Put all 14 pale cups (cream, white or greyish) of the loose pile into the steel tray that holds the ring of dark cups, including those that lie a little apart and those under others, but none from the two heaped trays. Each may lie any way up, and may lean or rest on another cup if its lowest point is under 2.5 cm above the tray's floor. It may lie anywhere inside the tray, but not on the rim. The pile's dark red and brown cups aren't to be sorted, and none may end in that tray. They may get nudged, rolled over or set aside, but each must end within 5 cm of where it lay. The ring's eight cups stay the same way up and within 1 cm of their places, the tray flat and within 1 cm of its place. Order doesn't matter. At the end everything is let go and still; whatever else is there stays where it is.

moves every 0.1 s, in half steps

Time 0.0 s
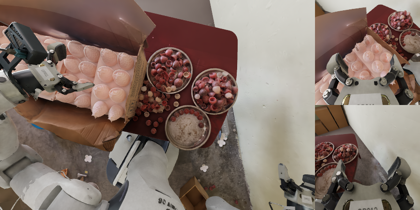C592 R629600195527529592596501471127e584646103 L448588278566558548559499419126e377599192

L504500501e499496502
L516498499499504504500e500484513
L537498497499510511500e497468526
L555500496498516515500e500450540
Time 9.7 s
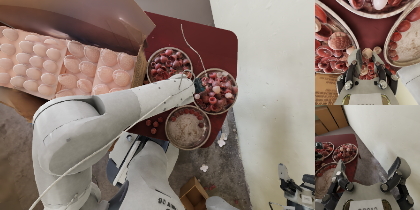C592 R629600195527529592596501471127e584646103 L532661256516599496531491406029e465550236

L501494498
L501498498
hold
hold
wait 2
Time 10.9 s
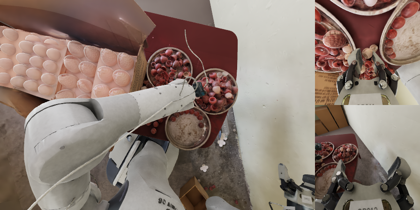C592 R629600195527529592596501471127e584646103 L531660251515599497529493404029e465546234

L498494471504506501500
L500494473504506501500
L499494469504508501500
L498494473504506501500
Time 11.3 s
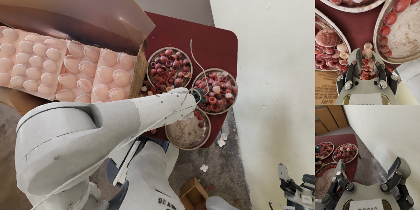C592 R629600195527529592596501471127e584646103 L531659246515599499525495403029e465544233

L498494471504506501500
L498494471504506501500
L499494469504508501500
L498496473504506501500
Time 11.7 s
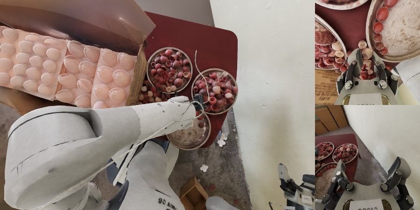C592 R629600195527529592596501471127e584646103 L530658240514599501521498402029e465541231

L498496473504506501500
L498494471505506503500
L499494469505508503500
L500494471502508501500
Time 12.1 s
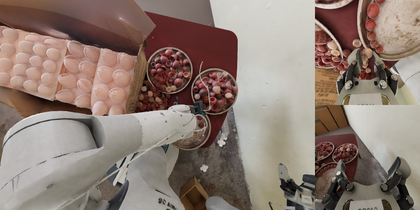C592 R629600195527529592596501471127e584646103 L529657234513599503516501401029e466538229

L498496473502506501500
L498496473504506501500
L497496470504506501500
L498496471504506501500
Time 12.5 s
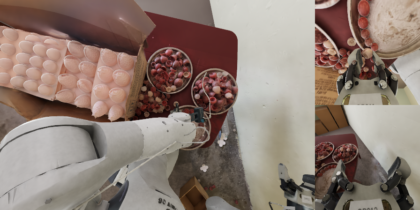C592 R629600195527529592596501471127e584646103 L529657229512599506513504401029e467536227

L498496471504506501500
L499496469504506501500
L499498469504508501500
L498498471504508501500
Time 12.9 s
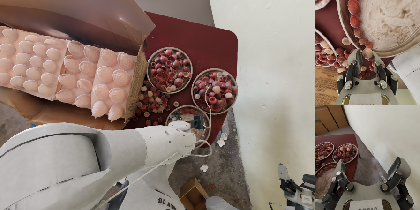C592 R629600195527529592596501471127e584646103 L528656224512599508509507401029e469535225

L498500471504506501500
L498502471504506501500
L497502470502506501500
L498502471502506501500
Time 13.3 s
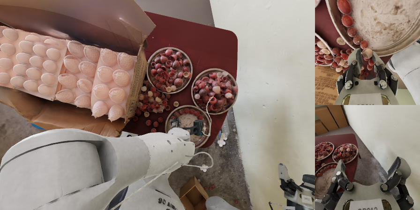C592 R629600195527529592596501471127e584646103 L527657218511599510504510401029e471534223

L498508473504506501500
L499514475504506501500
L498518473502508501500
L497518476502506501500
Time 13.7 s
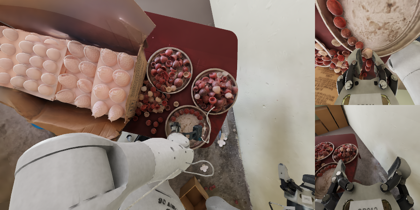C592 R629600195527529592596501471127e584646103 L527659213511599512500512401029e474535222

L497522484
L498526488
L500528492
L501528496
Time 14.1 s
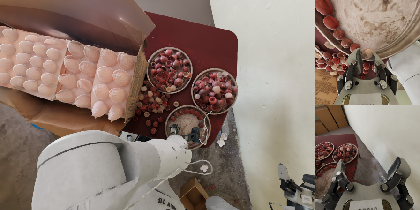C592 R629600195527529592596501471127e584646103 L526664211511599512499513401029e477537222

L499518498
L500516500
L501518502
L501516502
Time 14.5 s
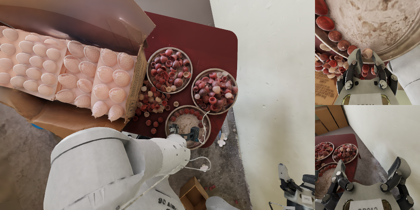C592 R629600195527529592596501471127e584646103 L526668210511599512499512401029e479540223

L501508502502500499514
L502502501502500499507
Le496506507
Le494506508
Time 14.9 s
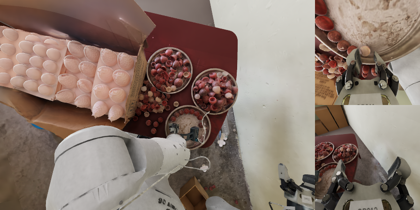C592 R629600195527529592596501471127e584646103 L526668210511599513499513401036e480541223

hold
hold
hold
L500488500
L498476501
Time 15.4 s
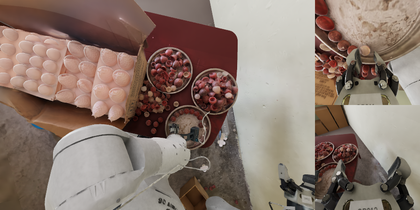C592 R629600195527529592596501471127e584646103 L526667210511599513499513401036e479541223

L499470498
L499468496
L497468497
L497472497
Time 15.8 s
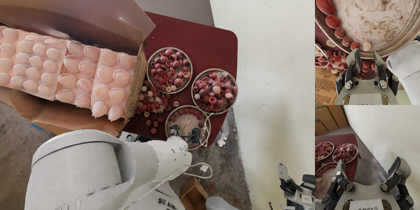C592 R629600195527529592596501471127e584646103 L526662210511599513499514401036e476537223

L499484496
L499494498
hold
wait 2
L491496532499494502500e484498509
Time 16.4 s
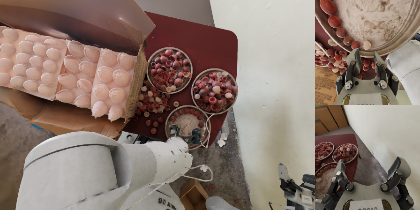C592 R629600195527529592596501471127e584646103 L526660210510599513499513401036e473535223

L463486612501478510500e449496526
L417476703503460518500e410496542
L365472737503450522500e386500545
L336476710501452523500e390506535
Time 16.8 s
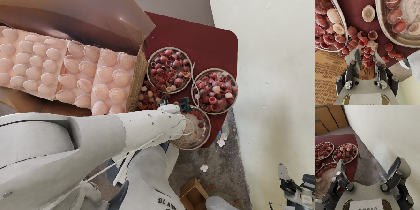C592 R629600195527529592596501471127e584646103 L506655246493599513522514403036e458535229

L369484634499466517500e423506521
L440494556500486508500e467504508
L487498512
L498500501
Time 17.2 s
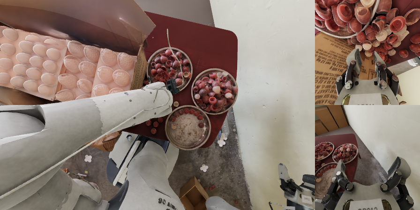C592 R629600195527529592596501471127e584646103 L494654258487598512531516406036e450536232

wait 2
L499512502501500496500
L497524503504500493500
L490532501504500493500
L489532499504500493500
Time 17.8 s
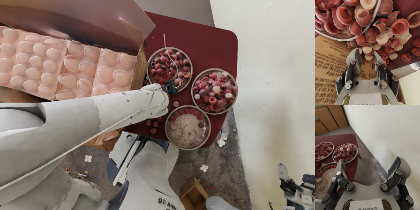C592 R629600195527529592596501471127e584646103 L494658259492599515531517406036e448537233

L488530502504500493500
L492520500
L494518500
L497520503
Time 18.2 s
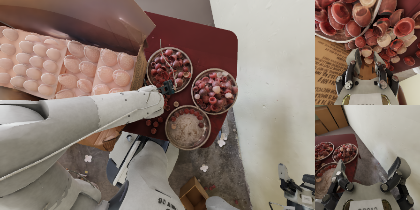C592 R629600195527529592596501471127e584646103 L493662259495599516531517407036e447539234

L497518505
L497510505501500502494
L499504502501500502494
L499502502500500500488
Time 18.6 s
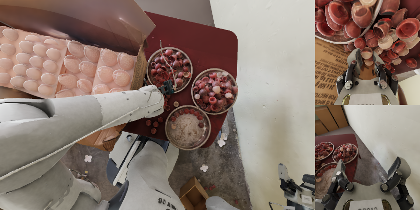C592 R629600195527529592596501471127e584646103 L493664260495599516531517407030e448540235

L498502501500500500488
L498502501500498500488
L498502501500498500494
L500502500500500500494
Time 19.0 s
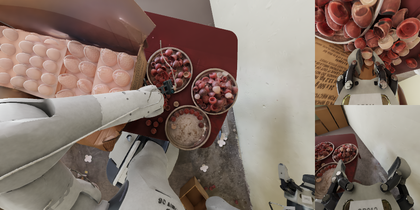C592 R629600195527529592596501471127e584646103 L492664260495599516532517407028e448540235

L502488499500500500494
L503476497500500500504
L505470494
L507470494
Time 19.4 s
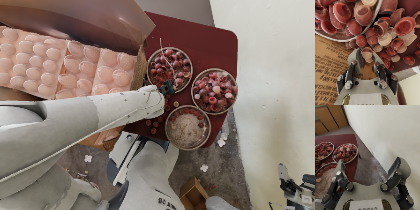C592 R629600195527529592596501471127e584646103 L493660259494598516532517407028e447538234

L505468494
L507468494
L505478494
L503490497
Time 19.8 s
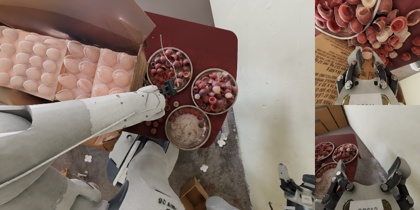C592 R629600195527529592596501471127e584646103 L493655258494598516532517407028e445535232

hold
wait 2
L512498490500506500500
L520498483499512498500
L523498480499516498500
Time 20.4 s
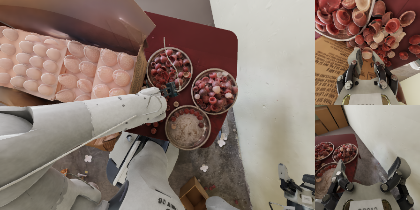C592 R629600195527529592596501471127e584646103 L495655256496599516527517405028e446535232

L521496481499516498500
L523496480498516499500
L525498480498516499500
L523500480499516498500
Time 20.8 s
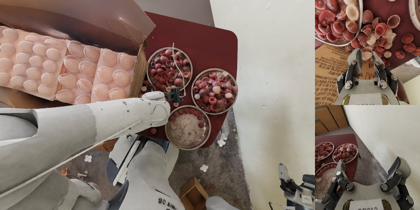C592 R629600195527529592596501471127e584646103 L500654252499599515517515403028e448534231

L521500481499514498500
L521500479498514499500
L523502478499516498500
L525502478499516498500
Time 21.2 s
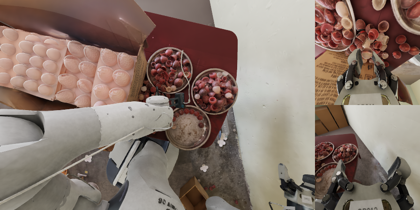C592 R629600195527529592596501471127e584646103 L504654249501599514508514401028e449534231

L522502477498516499500
L523502480498516499500
L521502479498516499500
L523502480499516498500
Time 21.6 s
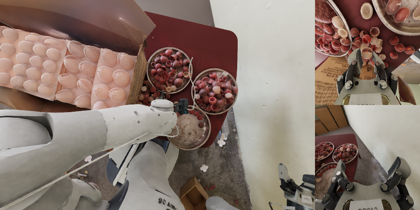C592 R629600195527529592596501471127e584646103 L508654244504599512496512401028e452534230

L523502480499514498500
L523504478498516499500
L523502478498516499500
L523502480499516498500
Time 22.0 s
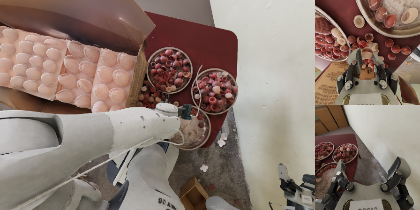C592 R629600195527529592596501471127e584646103 L513654240507599510486511402028e455534230

L523502480499514496500
L521504479498514499500
L521504479498516499500
L523502480499516498500
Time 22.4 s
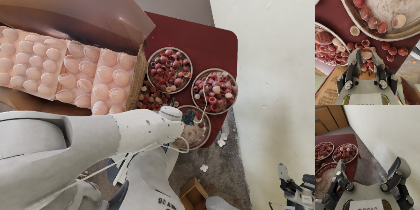C592 R629600195527529592596501471127e584646103 L517655236509599508476510404028e457535230

L523502480499514498500
L523504480499516498500
L523504480497516497500
L523504480497514497500
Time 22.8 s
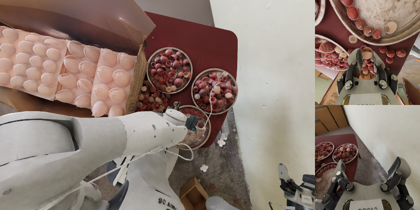C592 R629600195527529592596501471127e584646103 L521655232511599506466509406028e460536229

L523504480499514498500
L523506480499516498500
L523506480499516498500
L523506480498514499500
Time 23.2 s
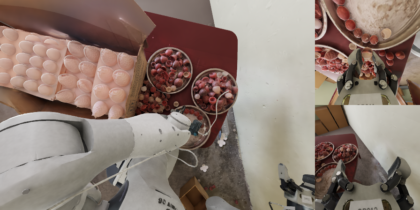C592 R629600195527529592596501471127e584646103 L525656229513599504457509410028e462536229

L523504478498514499500
L523506480499516498500
L523508480499516498500
L523510480498514499500
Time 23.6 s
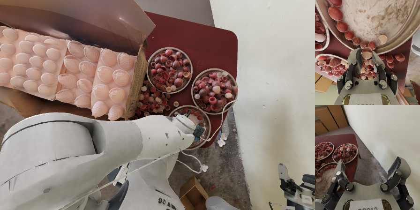C592 R629600195527529592596501471127e584646103 L530657224514599501447508416028e466538229

L523508480497514497500
L521510481499516496500
L520514482499516498500
L520516482498514499500
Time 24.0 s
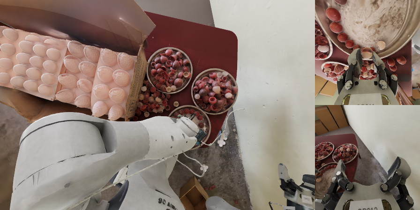C592 R629600195527529592596501471127e584646103 L534659221516599498438508422028e470540229

L520516483498514499500
L517520487499508498500
L513524488
L512526490
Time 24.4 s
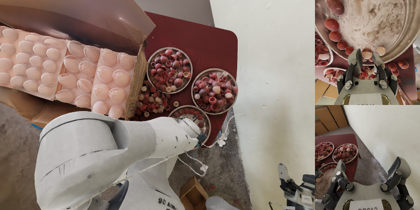C592 R629600195527529592596501471127e584646103 L536663218516599496435508424028e473543229

L512526490
L507516496
L503516497
L504518501
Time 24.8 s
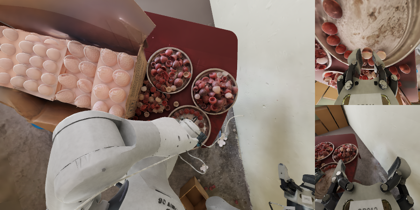C592 R629600195527529592596501471127e584646103 L538666217517599496435508424028e475545229

L502518499
L501510502500500500514
L501504502500500500507
hold
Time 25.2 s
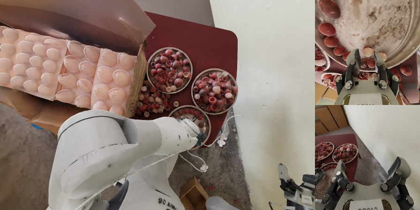C592 R629600195527529592596501471127e584646103 L538668217517599496435508424037e476547229

hold
hold
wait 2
L498490501
L498476501
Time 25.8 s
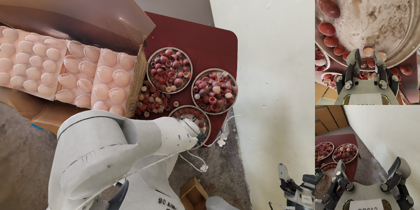C592 R629600195527529592596501471127e584646103 L537668217516599496435508425036e476547229

L498468501
L500466500
L498468501
L500470500
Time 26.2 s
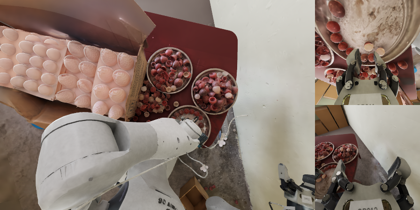C592 R629600195527529592596501471127e584646103 L537662217516599496435508425036e473543228

L500482500
L499492498
hold
hold
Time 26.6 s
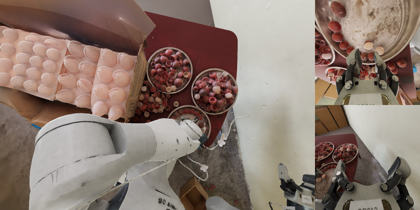C592 R629600195527529592596501471127e584646103 L537660217516599496435508425036e472542229

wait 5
L501498537e490504507
L483498616501502498500e460512527
L451502684e435520541
L434506662501494502500e441518534
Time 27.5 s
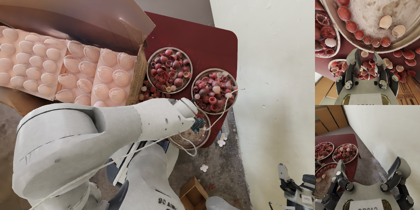C592 R629600195527529592596501471127e584646103 L531659240518598496433509426036e465543233

L459506579499494504500e473510514
L489504518
hold
hold
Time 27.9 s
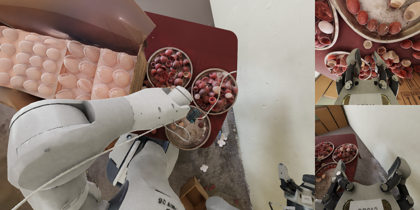C592 R629600195527529592596501471127e584646103 L528660246516599496435508425036e462545234

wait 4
L500514500
L502524499
L502530499
L504530499
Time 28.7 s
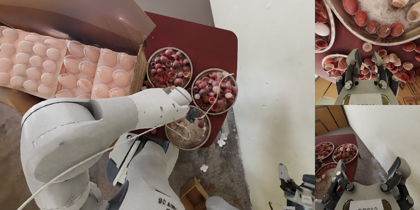C592 R629600195527529592596501471127e584646103 L529664246516599496434508425036e463547235

L504530499
L502524501
L502520501
L502520501
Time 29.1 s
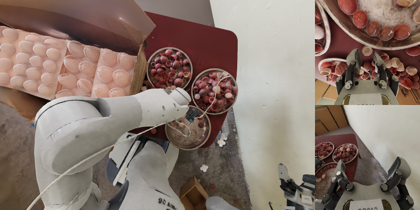C592 R629600195527529592596501471127e584646103 L529669246516599496434508425036e465550236

L502518499
L501508502502498499494e513498494
L501502502502500499494e510494493
L499498502500500500488
